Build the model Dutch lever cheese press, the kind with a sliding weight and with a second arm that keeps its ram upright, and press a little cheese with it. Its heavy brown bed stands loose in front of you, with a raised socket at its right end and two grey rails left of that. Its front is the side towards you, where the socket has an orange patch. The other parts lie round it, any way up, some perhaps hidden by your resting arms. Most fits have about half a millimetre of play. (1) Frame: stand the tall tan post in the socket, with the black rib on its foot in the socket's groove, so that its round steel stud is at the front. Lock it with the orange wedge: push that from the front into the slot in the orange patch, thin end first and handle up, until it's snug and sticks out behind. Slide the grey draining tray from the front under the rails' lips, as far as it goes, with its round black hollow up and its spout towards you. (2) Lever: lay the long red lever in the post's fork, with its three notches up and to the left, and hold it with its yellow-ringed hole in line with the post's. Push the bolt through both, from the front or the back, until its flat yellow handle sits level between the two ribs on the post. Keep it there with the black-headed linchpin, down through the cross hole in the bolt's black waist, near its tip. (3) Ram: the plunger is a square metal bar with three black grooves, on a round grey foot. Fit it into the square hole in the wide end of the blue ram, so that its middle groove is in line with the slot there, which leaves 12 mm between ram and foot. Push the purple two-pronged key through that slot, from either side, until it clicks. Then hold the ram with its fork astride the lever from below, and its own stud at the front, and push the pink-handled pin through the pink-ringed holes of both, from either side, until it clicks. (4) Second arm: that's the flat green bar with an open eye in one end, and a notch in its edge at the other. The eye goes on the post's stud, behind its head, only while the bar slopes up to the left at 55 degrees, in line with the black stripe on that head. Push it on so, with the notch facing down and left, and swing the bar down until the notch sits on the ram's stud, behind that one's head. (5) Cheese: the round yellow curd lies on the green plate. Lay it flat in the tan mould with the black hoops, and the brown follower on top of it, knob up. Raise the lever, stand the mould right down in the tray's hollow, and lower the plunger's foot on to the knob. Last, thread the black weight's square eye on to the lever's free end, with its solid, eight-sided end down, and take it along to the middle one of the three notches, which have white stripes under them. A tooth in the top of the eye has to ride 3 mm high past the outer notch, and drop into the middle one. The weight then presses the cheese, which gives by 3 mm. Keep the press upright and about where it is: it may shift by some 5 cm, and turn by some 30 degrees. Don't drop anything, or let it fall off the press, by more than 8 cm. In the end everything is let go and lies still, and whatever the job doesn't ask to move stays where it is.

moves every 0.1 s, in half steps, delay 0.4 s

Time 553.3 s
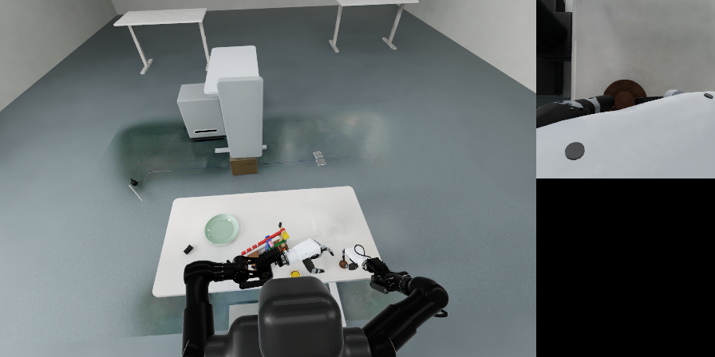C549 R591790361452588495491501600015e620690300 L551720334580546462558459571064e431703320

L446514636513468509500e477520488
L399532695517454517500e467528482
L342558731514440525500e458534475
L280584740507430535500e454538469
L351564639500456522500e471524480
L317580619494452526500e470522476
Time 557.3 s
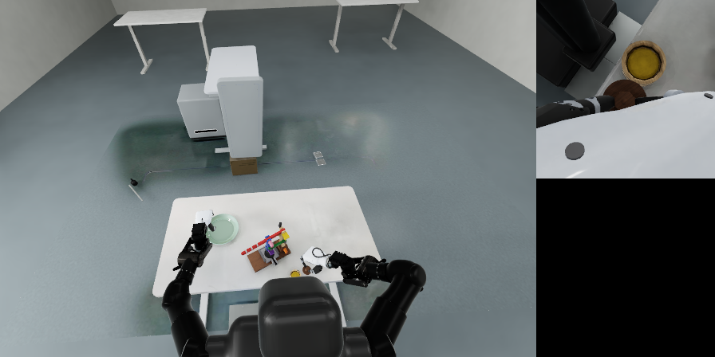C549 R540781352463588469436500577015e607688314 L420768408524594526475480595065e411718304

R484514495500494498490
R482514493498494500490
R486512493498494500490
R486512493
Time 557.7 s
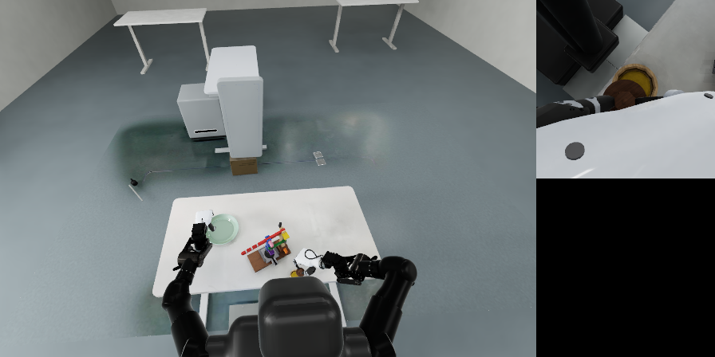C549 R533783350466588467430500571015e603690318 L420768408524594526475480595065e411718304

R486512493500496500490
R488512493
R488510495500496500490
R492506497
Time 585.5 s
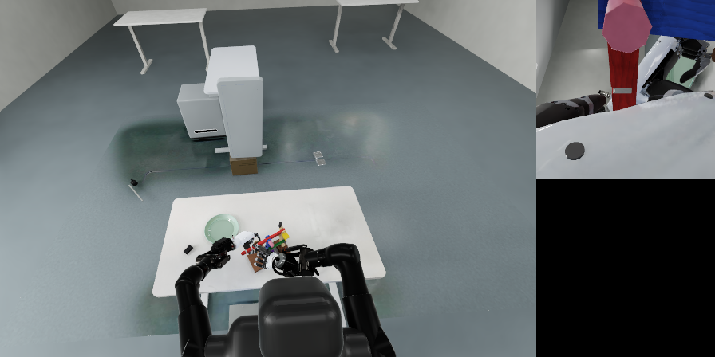C549 R475758367431502572513599509039e559685329 L479786381568571480529499596055e422709315

hold
hold
hold
R500500500500500500495
R500500500500500500495
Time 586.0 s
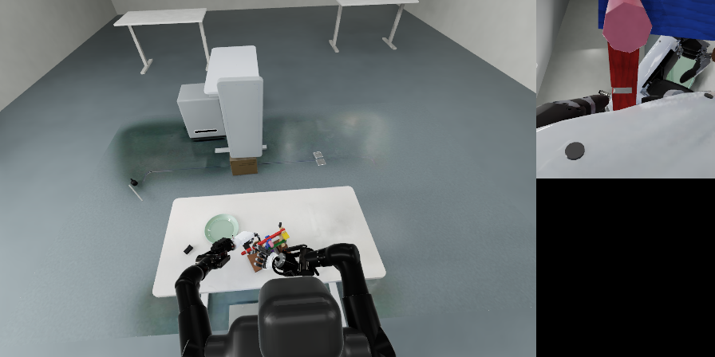C549 R475758367431502572513599509029e559685329 L479786381568571480529499596055e422709315

hold
hold
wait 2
R500500500500500500479
R500500500500500500479
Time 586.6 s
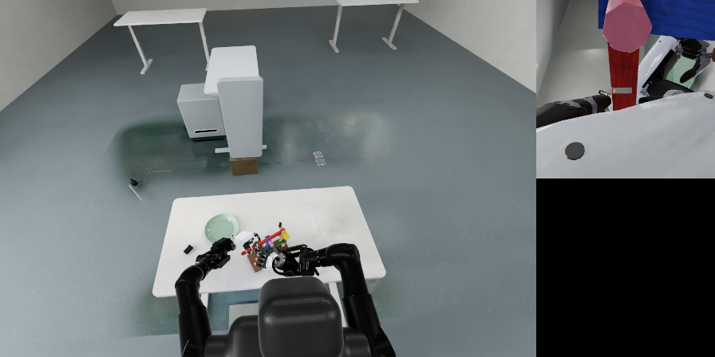C549 R475758367431502572513599509024e559685329 L479786381568571480529499596055e422709315

R500500500500500500486
R500500500500500500486
R502500500500500500486
R500488498495500510490
R498474498491500517490
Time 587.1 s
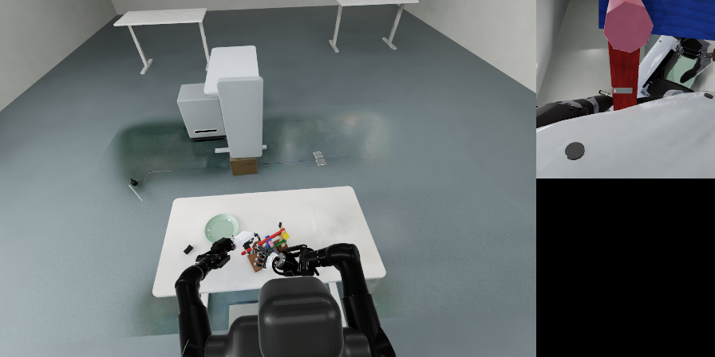C549 R475758367431502572513599509019e560685329 L479786381568571480529499596055e422709315

R500470500491500519490
R502470502491500519490
R502470502491500519490
R504470502491500519490e540512501
R504470502490500521490e540514499
R508472505488502521490
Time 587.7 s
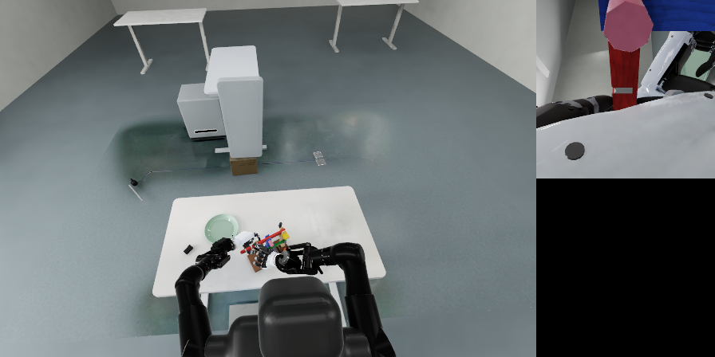C549 R475753366430499572502600503019e564685329 L479786381568571480529499596055e422709315

R508472505489502519490
R510472505489500519490
R510472505489500519490
R512472505491502519490
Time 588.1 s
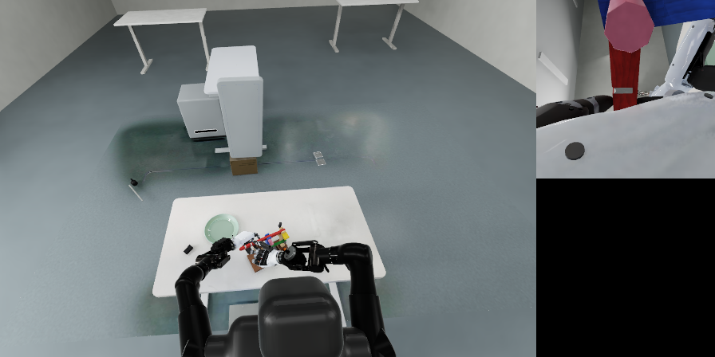C549 R475746366431494572487599496018e571686329 L479786381568571480529499596055e422709315

R508484505495502512490
R504496502
hold
hold
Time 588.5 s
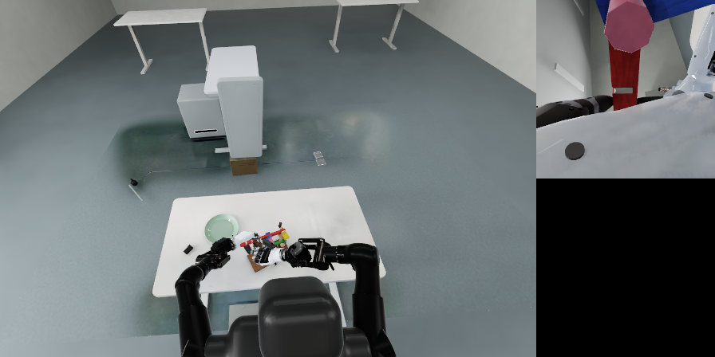C549 R476740367432490572474596489018e576686329 L479786381568571480529499596055e422709315

L512500497
L523502492
L527500490498500498490
L527498492
L527498492498500500490
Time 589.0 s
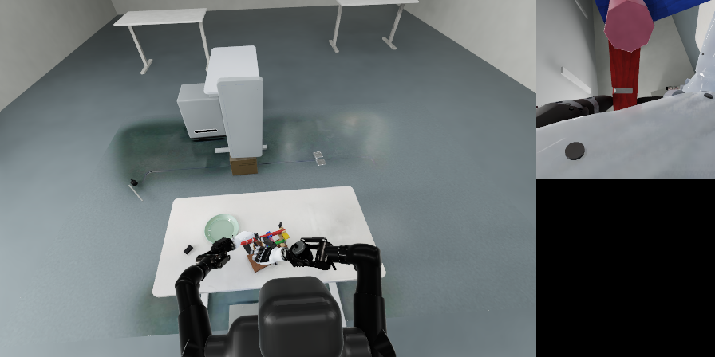C549 R477738367432489573471595487018e578687328 L479786381567571480529499596055e422709315

L527498492
L525498494
L525498494498500498490
L523498494
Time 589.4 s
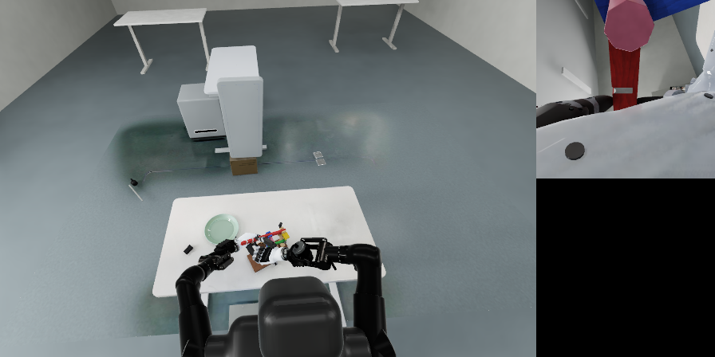C549 R477738367433489573471595487018e578687328 L483787379568571480529500596055e423709315

L518498495
L518498495
L518498495
L516496495498500500490
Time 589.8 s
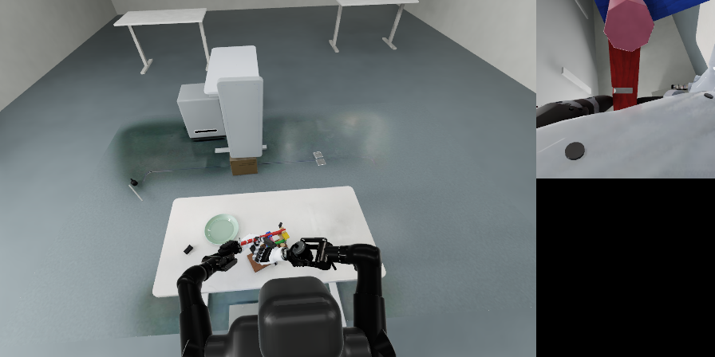C549 R477738367433489573470595487018e578687328 L488787377568570479529501596055e424709316

L514496497
L514496497
L512498497
L510498499
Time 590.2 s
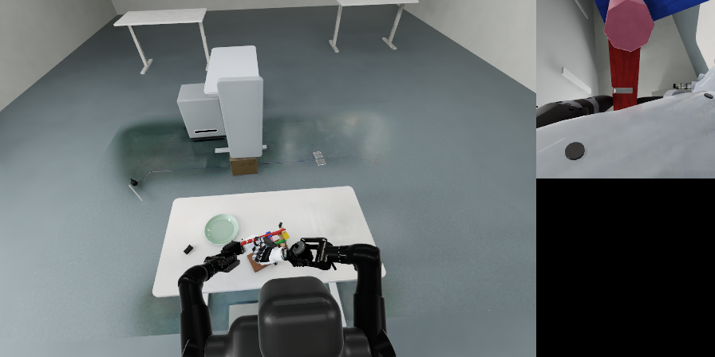C549 R477738367433489573470595487018e578687328 L491788376568570478529502596055e425709316

L506500500
L504504500
L502506502
L502508500
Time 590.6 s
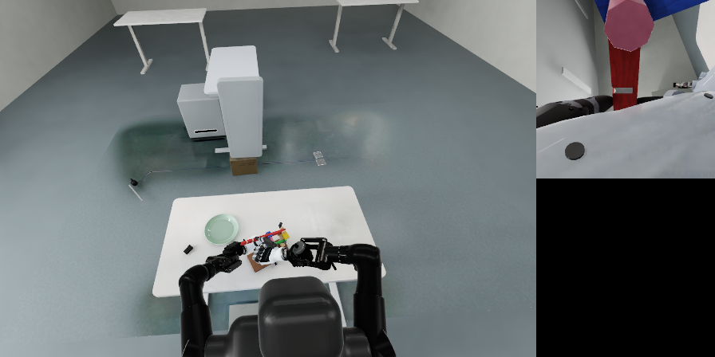C549 R477738367433489573470595487018e578687328 L493788375568570478529503596055e426709317

L502508500
L502506500
L500508500
L500508498
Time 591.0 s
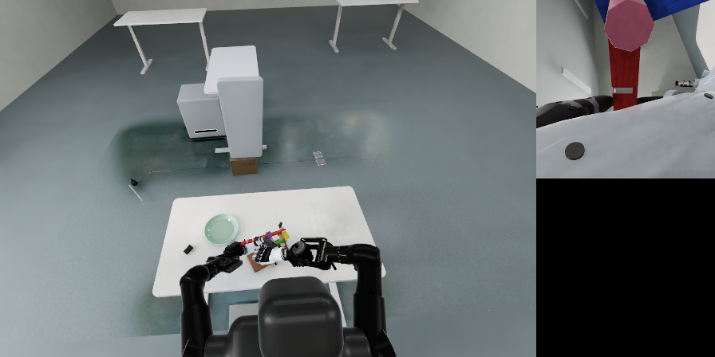C549 R477738367433489573470595487018e578687328 L493789376568570478529502596055e426710317

L500508498
L502508500
L500506500
hold
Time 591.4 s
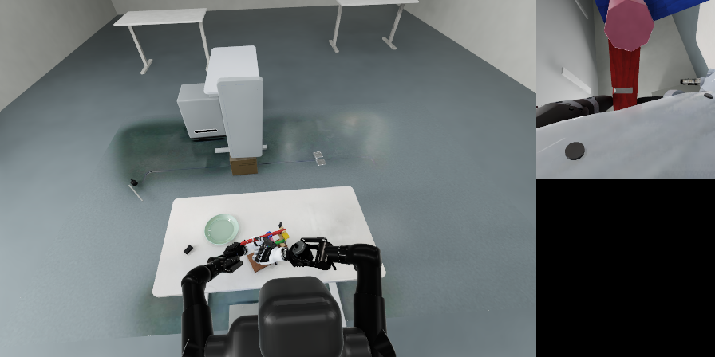C549 R477738367433489573470595487018e578687328 L493790376568570478529502596055e427711317

hold
hold
hold
hold
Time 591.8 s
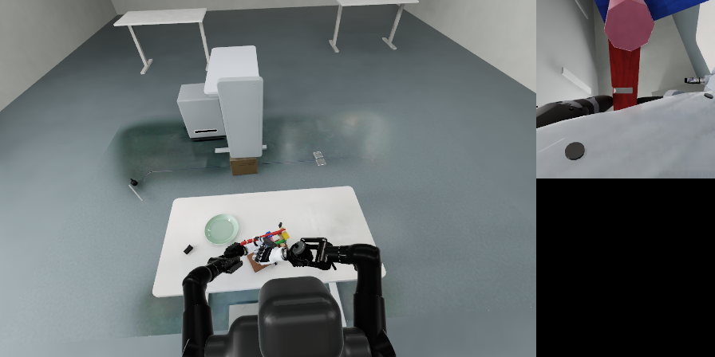C549 R477738367433489573470595487018e578687328 L493791376568570478528502596055e428712316

L500502496
L500504496
L500506496
L500506496
L500506496
L500506496
L500506496
L500506496
